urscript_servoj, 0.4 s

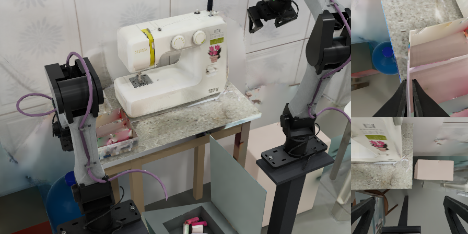R joints -14 74 90 -79 -6 -12, 272 -346 315, 47 0 -89, -1 -100 0, 90. L joints -3 90 26 13 15 1, 331 244 38, 60 -28 -75, -22 -96 18, 7. Camera -711 441 903, 71 -35 -61, -44 -90 0
servoj([-0.2396, 1.2891, 1.5700, -1.3788, -0.1091, -0.2013]) # right
rq_move(0) # right
servoj([-0.0448, 1.5703, 0.4575, 0.2339, 0.2572, 0.0207]) # left
rq_move(236) # left

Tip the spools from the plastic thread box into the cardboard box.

servoj([-0.0410, 1.6426, 0.4382, 0.4197, 0.2031, 0.0443]) # left
rq_move(255) # left
